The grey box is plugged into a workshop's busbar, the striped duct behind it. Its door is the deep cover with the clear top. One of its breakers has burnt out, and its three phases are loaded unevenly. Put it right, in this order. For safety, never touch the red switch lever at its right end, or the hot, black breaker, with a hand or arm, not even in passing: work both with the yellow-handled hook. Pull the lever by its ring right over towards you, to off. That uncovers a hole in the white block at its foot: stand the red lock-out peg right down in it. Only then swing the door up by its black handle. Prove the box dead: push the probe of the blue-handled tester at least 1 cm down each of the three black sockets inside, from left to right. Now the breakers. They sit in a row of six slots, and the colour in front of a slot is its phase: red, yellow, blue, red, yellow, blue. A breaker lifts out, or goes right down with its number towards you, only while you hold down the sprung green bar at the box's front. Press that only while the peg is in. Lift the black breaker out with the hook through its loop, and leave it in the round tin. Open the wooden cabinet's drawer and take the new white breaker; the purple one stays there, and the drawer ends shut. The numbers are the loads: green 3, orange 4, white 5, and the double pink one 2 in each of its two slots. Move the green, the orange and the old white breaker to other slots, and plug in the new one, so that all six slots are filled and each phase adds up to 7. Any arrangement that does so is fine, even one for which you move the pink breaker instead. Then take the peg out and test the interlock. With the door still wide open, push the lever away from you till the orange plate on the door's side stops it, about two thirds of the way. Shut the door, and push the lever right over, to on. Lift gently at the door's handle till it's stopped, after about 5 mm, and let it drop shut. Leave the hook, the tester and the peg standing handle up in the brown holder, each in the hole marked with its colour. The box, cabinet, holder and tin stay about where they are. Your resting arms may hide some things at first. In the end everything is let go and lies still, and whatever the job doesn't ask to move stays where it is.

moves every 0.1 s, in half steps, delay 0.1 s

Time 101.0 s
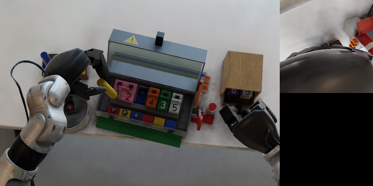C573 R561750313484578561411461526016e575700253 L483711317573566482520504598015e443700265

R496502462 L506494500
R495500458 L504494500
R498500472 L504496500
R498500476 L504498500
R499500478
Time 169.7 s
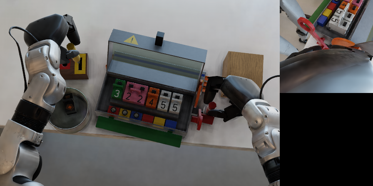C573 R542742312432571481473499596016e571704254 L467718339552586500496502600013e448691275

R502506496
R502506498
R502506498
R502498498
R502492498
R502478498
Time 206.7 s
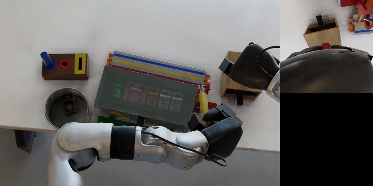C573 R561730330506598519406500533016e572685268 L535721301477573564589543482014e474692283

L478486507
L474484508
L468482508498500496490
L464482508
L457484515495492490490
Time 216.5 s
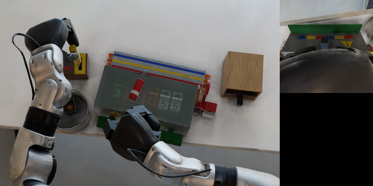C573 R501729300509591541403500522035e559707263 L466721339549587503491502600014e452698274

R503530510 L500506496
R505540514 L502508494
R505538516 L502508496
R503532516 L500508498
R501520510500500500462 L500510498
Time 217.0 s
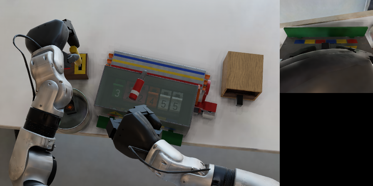C573 R502736302510591541403500523036e559708262 L466722339549587503491501600014e452699274

R500512504498500500462 L498514496
R500504500498500500475 L498518496
R496500500500498500487 L498518496
R496500500500498500487 L500520498
R496500498500498500487 L498520498
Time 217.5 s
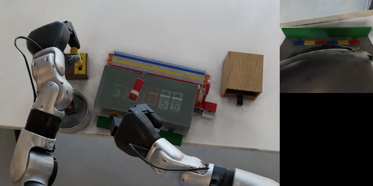C573 R503738303511591541403501523016e559708262 L466724339549587504491501600014e453699274

R496498500 L498524498
R496496500 L498526498
R496496500 L500522498
R496494502 L500520498
R498490502 L500520498
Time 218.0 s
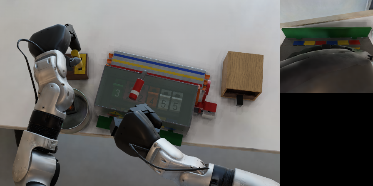C573 R503738303511591541403501523016e559708262 L466728339548588504491501600014e454701273

R496488502 L500522498
R496488502 L500518498
R496488502 L500516498
R498486502 L500516496
R498488502 L500512496
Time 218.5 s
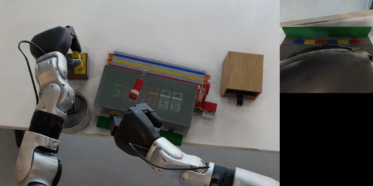C573 R503737303511591541403502523016e559708262 L466731339548588503491501600014e454701273

R496490502 L500508496
R496492502 L500506496
R496492502 L500506496
R496492502 L500504498
R498494502
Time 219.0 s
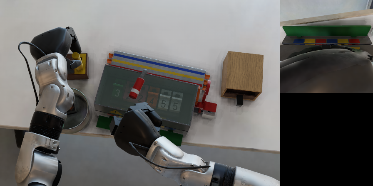C573 R503736303511591541403502523016e559707262 L466732339549587504491501600014e454702273

R498494500 L500504498
R496494500
R496494502
R496494502
R498496502
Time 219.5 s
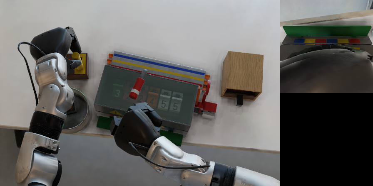C573 R503736303511591540403502523016e559707262 L466732339549587504491501600014e454702273

R498496502
R498496502
R498496502
R498496502
R498496502
R498496502500500502529 L500502498500500502527
R498496502500500502529 L500502498500500502527
R498496500500500502522 L500500498500500500520
R506512494496502494515 L500490506502500500514
R507502488496502494510 L496474506504502500510
R505486482496502494508 L488460505504500500507
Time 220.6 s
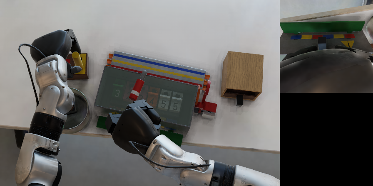C573 R501733304508590542403498522033e559707263 L466733338549587502491503600029e454702272

R509472477494502500507 L486450501506504502506
R515468477492504505506 L486444501510508503506
R529478484487508517508 L496456500517518509506
R539490487482510525507 L504470498523526513505
R550498493478514531509 L512480495527530516505
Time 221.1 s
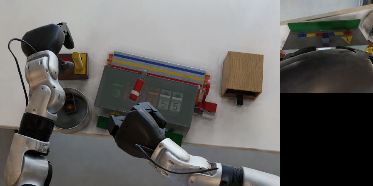C573 R504726301502592539403492525036e562706262 L463725338546589504497497600031e450700271

R550498495476514536508 L514480495531532518505
R552498497476514538509 L516482495533534520506
R552498497477514540508 L518484493531534520506
R550496495477514540509 L519484491531534520506
R550498495477514540508 L521486489531534520505
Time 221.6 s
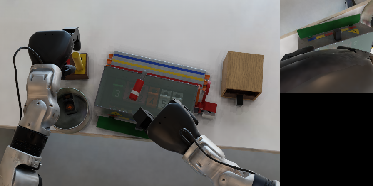C573 R515725300479594526412470538041e573702253 L466723336536592512522479595032e445702266

R550498495477514540509 L521488487531534520505
R552498495477514540508 L523488486531532518505
R554500497474514538509 L525488486531532518506
R554498497474514538508 L525488484531532518505
R554498497477514540509 L525490482531532520505
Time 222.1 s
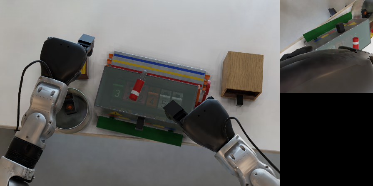C573 R525723300454587517429452552047e580697244 L471722332528593524548464580033e442702261

R554498497477516540508 L527492482531532520505
R556498498477516540507 L527492482531532520506
R558498498477516540506 L527494480531532518506
R558498496477514540505 L527494480531532518506
R558496496477514540505 L529496478531532518505
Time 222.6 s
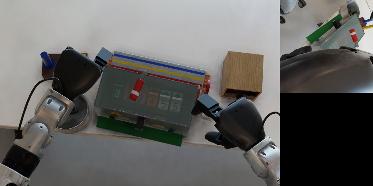C573 R535722299431571511451443566050e583693238 L477722328523589539571458556034e439702258

R560494498477516540500 L529496478529532520505
R562494498477516540500 L527498478529532520505
R562496496477516540500e499504484 L527498478529530520505
R562496496477516540500e497506484 L527498478529530518505
R552496497482514531500 L527500478529530518505
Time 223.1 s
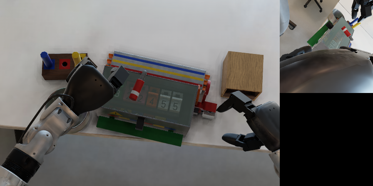C573 R546720299413549510477443579051e584692236 L484722324522583552587460527035e438701257

R542496497485510523500 L525500478529532520505
R528500494491506513500 L525500480529532520505
R520504495492504505500 L527498480529532520505
R514506495 L525500482529530520505
R512506495 L523502482529530520505
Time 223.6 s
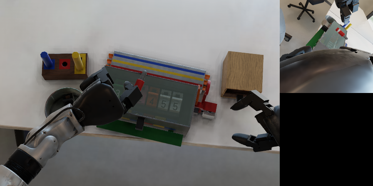C573 R550719299408538511488446583051e584693235 L490723319525574563596471497035e438701257

R512506495 L521500485529528518500
R512506495 L515500487527524516500
R510504497 L509500491521518513500
R506504498 L508500493519516511500
R504502498 L508500495519516511500
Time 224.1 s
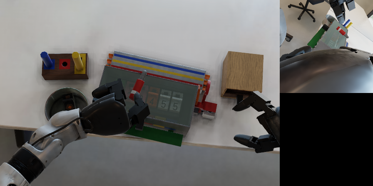C573 R552720299408538511488447584051e584693234 L495723315530565570595485473035e438700259

L508500495519518513500
L506498498512512507500e497482514
L504498500510508505500e497480514
L504500498508508503500
L502502498504506502500
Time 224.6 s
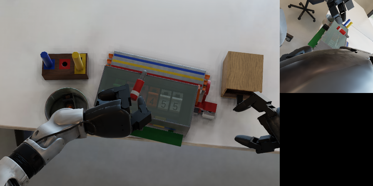C573 R552720299408538511488448584051e584692234 L497723314533559573592497461035e438698261

hold
L494498504
L494496504
L494496506
L496496504
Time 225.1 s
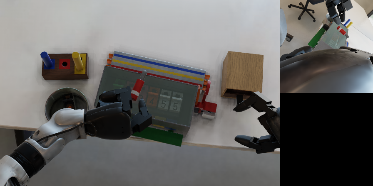C573 R552720299408538511488448584051e584692234 L497724313535559573591498459035e438697262

L496496504
L498496502
L500498502
hold
hold
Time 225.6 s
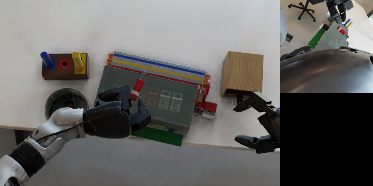C573 R552720299408538511488448584051e584692234 L497724314534558574591498459035e439697262

hold
L502508502500498500500
L504514504500496500500
L507526510
L509538513500496500500
L507538512e517504519
L503530510e511494519
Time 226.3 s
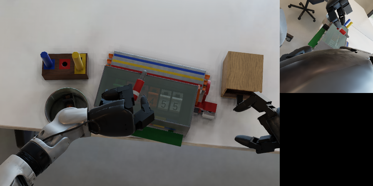C573 R552720299408538511488448584051e584692234 L498727316533557575592498461035e441700263

L500526504
L500526500
L502516500
L502510500
L502508498498500500463e501490510
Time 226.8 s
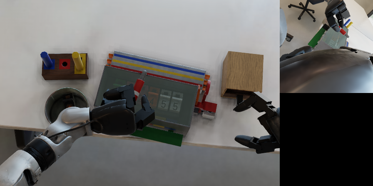C573 R552720299408538511488448584051e584692234 L498731318533557576592498462035e443700265

L502506498498500500463e501490510
L500508496496498500476
L498508496496498500489
L498508496496498502489
L498508496496500502489
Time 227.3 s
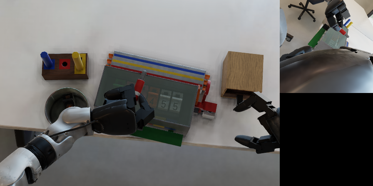C573 R552720299408538511488448584051e584692234 L499731318533556576592498461015e443699266

L500508496
L500508498
L500502498
L498496498
L500474498
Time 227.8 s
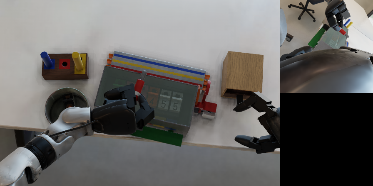C573 R552720299408538511488448584051e584692234 L499731318533557576592498462015e443698267

L500454498
L504446500
L510444501506502494490
L510458505506500494490
L508470505506500494490e499484508
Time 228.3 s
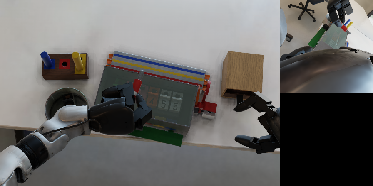C573 R552720299408538511488448584051e584692234 L498726316531561573592500462015e440694266

L508476507506500494490e501488508
L506482506506500494490
L506484504506500494490
L506482506506500494490
L504484504506502496490
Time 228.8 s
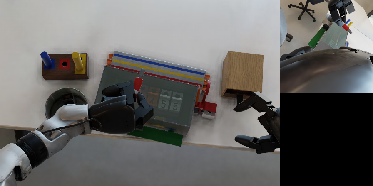C573 R552720299408538511488448584051e584692234 L498725317531560574593499462015e440692267

L502488504
L502492502
L502496502
L500498502
hold
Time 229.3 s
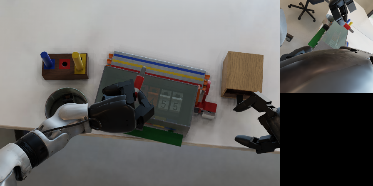C573 R552720299408538511488448584051e584692234 L499723317533558575592498461015e440692267

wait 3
L492498503496494498490
L488496503494490494490
L478492503487480487490
L470492502481474481490
L464488502478468477490
L464488502478468475490
